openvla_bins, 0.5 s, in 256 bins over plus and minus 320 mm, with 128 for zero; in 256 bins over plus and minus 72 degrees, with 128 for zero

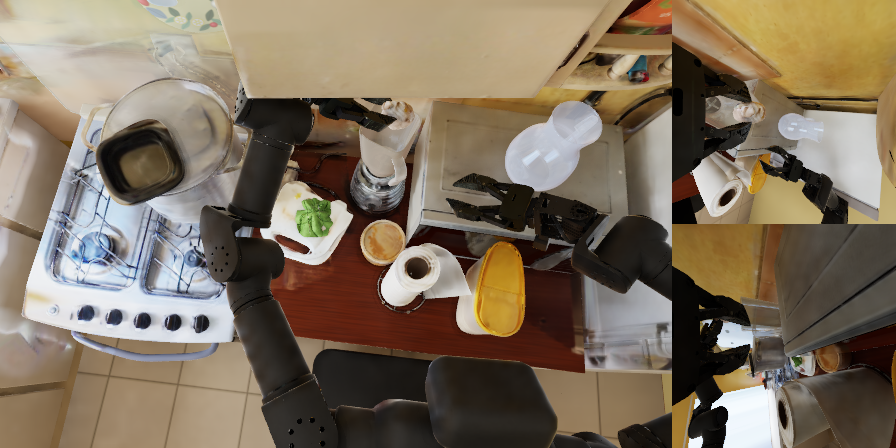R 255 -71 934, -78 -27 56, -48 84 -26, 37. L 117 -237 906, 85 12 51, 9 92 -38, 37. Camera 1244, 0 -30 -96

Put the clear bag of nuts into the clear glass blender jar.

128 128 128 128 128 128 97 129 128 137 131 118 132 52
